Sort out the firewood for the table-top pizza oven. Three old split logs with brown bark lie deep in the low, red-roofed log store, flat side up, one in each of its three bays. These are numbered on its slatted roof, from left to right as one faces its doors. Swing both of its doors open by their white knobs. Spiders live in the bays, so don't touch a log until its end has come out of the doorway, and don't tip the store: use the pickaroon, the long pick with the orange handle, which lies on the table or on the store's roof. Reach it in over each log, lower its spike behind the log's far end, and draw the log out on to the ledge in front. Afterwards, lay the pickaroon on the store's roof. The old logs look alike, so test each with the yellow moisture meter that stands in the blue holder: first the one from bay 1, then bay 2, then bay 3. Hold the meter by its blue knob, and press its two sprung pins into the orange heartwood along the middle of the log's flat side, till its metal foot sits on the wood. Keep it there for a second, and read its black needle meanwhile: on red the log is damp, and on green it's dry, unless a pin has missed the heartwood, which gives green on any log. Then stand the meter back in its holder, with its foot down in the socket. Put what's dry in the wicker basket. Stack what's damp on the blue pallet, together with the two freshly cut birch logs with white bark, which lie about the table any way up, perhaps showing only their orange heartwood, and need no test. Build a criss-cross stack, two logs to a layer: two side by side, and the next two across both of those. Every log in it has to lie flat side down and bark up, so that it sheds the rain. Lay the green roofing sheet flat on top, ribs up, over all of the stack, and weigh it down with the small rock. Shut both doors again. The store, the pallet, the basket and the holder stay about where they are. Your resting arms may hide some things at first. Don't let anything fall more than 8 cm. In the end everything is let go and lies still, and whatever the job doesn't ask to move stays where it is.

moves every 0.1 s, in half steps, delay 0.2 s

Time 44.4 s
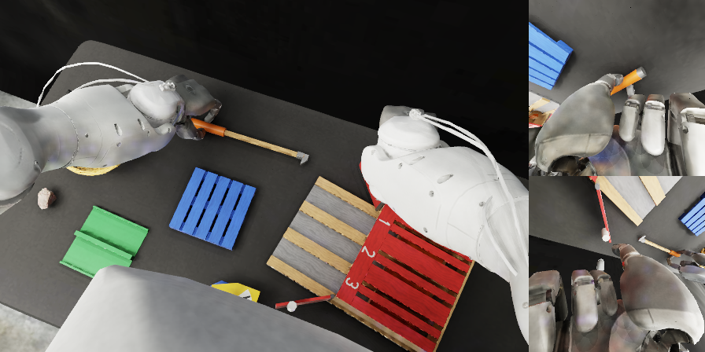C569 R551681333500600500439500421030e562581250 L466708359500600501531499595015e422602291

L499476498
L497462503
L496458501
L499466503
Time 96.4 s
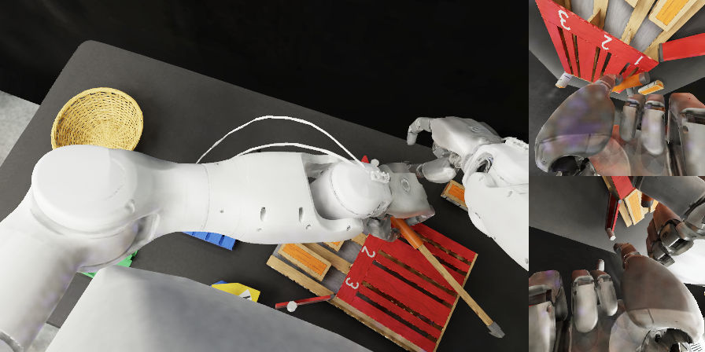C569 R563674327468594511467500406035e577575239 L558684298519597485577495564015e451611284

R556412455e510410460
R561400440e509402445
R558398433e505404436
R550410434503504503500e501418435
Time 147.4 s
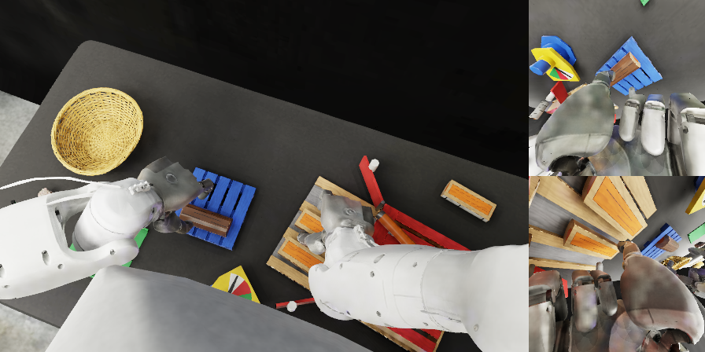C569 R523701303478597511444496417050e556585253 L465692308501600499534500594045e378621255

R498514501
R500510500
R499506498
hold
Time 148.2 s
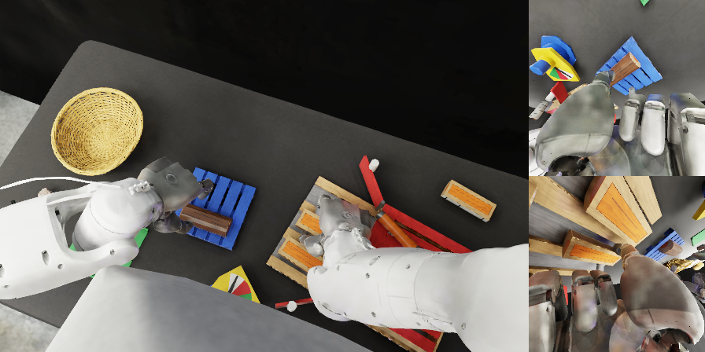C569 R522704303478597510444496417035e555588253 L465692308501600499534500594045e378621255

R501500502500500500486
R500480500
R500460500
R501440502
R501428502
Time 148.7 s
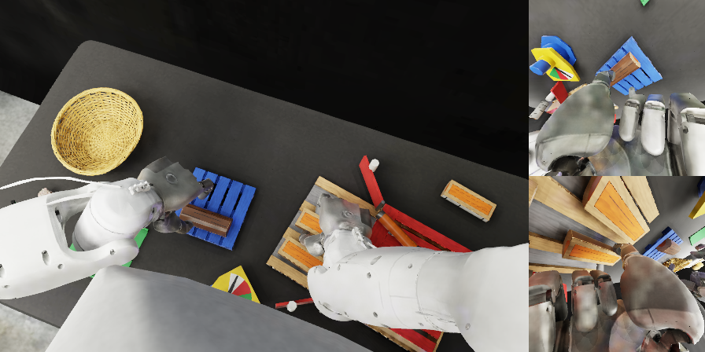C569 R522700303478597510445496417035e556584253 L465692308501600499534500594045e378621255

R503442503
R503462503
R502482499
R500496500
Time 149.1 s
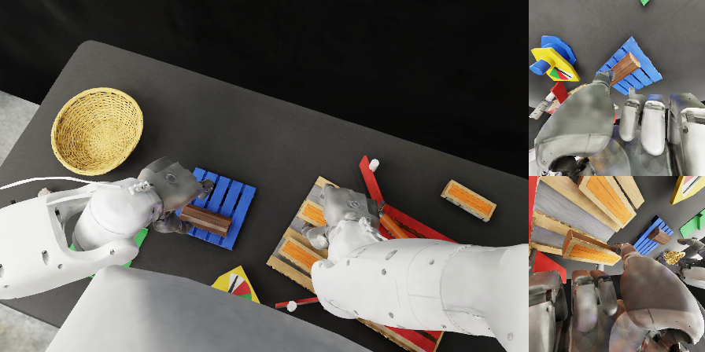C569 R522689303478597510445496417035e557575251 L465692308501600499534500594045e378621255

hold
hold
R500490500503500507490 L508492499496500491509
R501478502503500514490 L517482500492498484509
R503466503504500522490 L525474499489494476505
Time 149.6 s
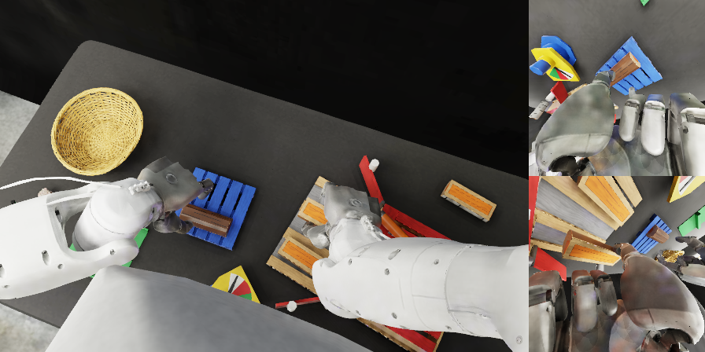C569 R522687303476596511445496417035e560573250 L466691308504600498535500594050e377620255

R501458502507500529490 L531468497487494471500
R503456503508502531490 L531466497487494471500
R503456503507500529490 L532466499487494471500
R503456503507500529490 L531466497486494469500
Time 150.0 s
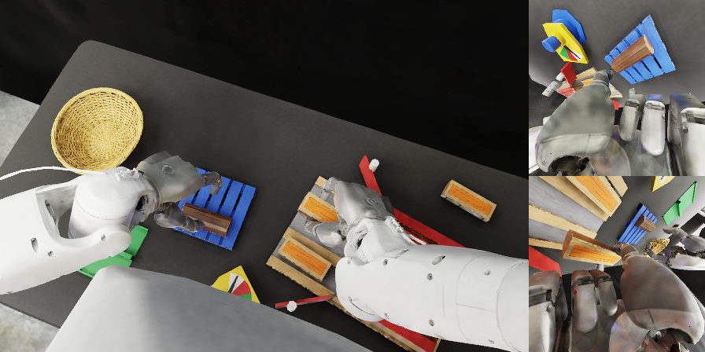C569 R522680304460590515446490416035e569573244 L471686308522597490531502595053e377620254

R501456502507500529490 L532466499486494469500
R501456502507500529490 L532468499485494472500
R501456502508500531490 L533466496487494471500
R503456501508500531490 L533466496486494469500
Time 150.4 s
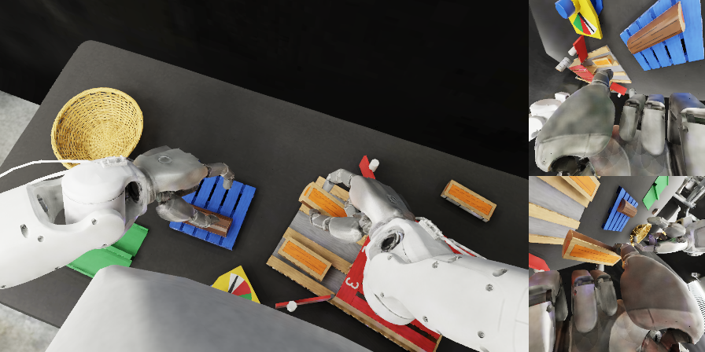C569 R522669304438576519451482415035e581574234 L479677307546587481527507596053e376621253

R503458501507500529490 L533468496486494469500
R501458502507500529490 L533468498486494469500
R501456502507500529490 L533466498486494469500
R501456504507500529490 L533466498486494469500
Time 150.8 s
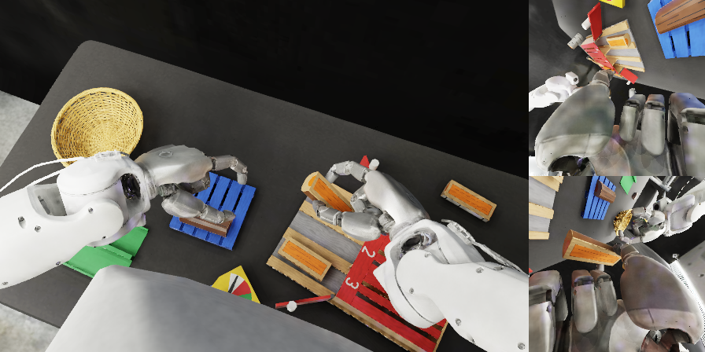C569 R522660305422559523456476414035e589578226 L486670307566571475525510596053e378624251

R501456504508500531490 L533466496484494470500
R503458501508500531490 L533466496484494470500
R500458500507500529490 L533466498487494471500
R501458502507500529490 L533466498487494471500
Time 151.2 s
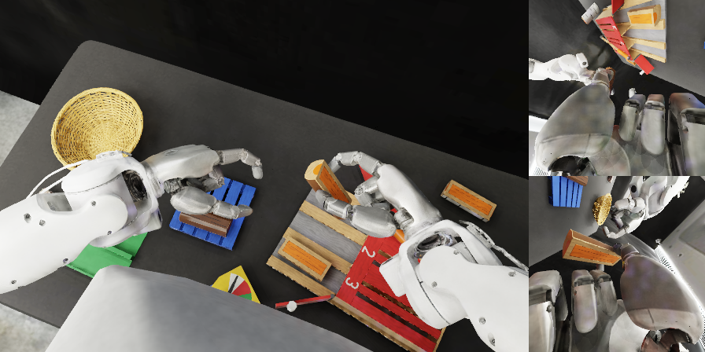C569 R522651305412541525462472412035e593582220 L492663306580553472524515596053e380628249

R501456502507500529490 L533466498486494469500e529534480
R501458502507500529490 L533466498486494469500e531536480
R501458502508500531490e510538477 L535466495486494469500
R501458502508498531490e510542475 L533466496486494469500
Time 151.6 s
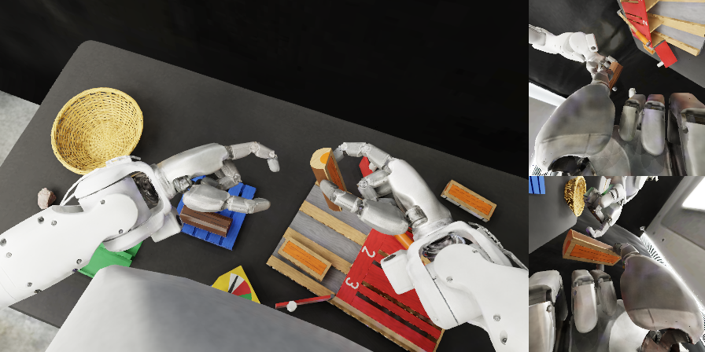C569 R522640306405516527469469410035e595587216 L500654306592527472523520595054e386635245

R502460499505498530490 L533466496486494469500
R500462500504500528490 L532468499487494471500
R501464502507500523490 L532470499487494473500
R501476502504500516490e501534485 L523478498490496480500
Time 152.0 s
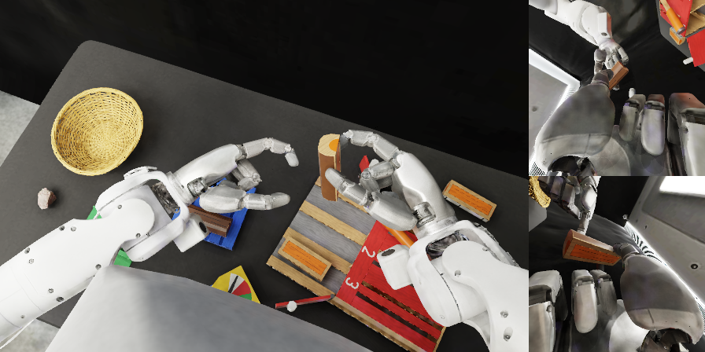C569 R522631306404493526477467408035e596594212 L507647305597503475524524594054e392641242

R500484500502500512490e501538480 L515486499493498488500
R501498497500500506490 L506494500498500494500
hold
hold
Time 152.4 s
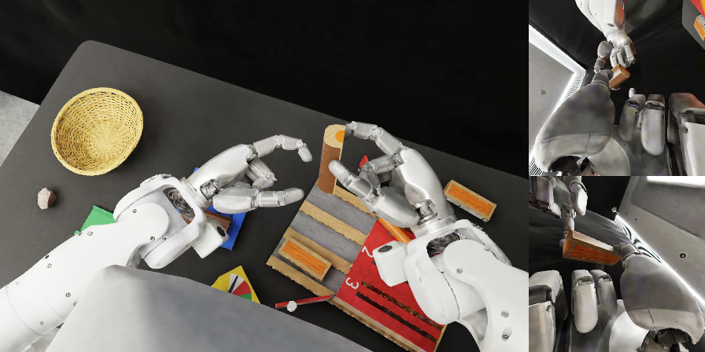C569 R522628306405484526480467408035e597598210 L510644305597492477525526593054e397644241

hold
L508492499
L515486499
L517484500498498501500
L517484500
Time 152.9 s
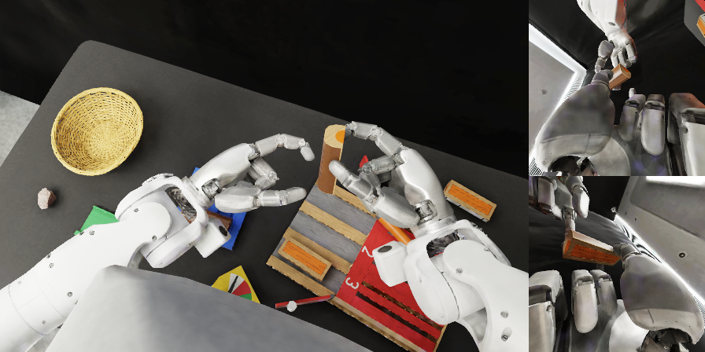C569 R522627306405483526481467408035e597599210 L512642305597491476525526593054e398644241

L517486500
L517488500
L517488500
L517488500
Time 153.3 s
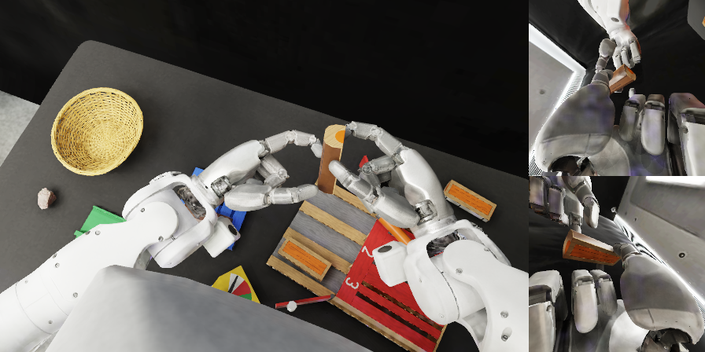C569 R522627306405483526481467407035e597599210 L516639305597492477524527593054e400645242

L515488501
L513490501
L506494500
hold
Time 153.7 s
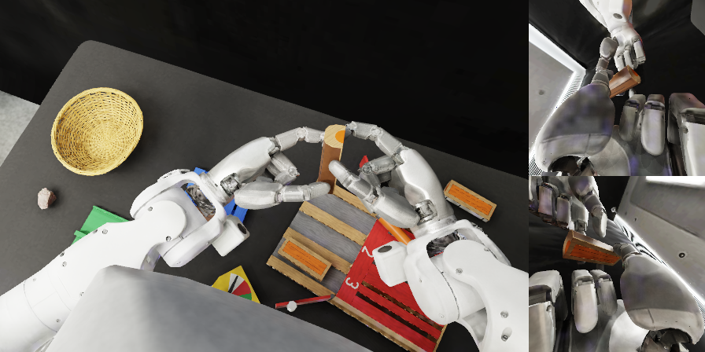C569 R522627306405483526481467407035e597599210 L519637305597491477524527593054e402645243

L500502500501500502462
L501502502501500502462
L500500500500500500486
L500502500500500500486
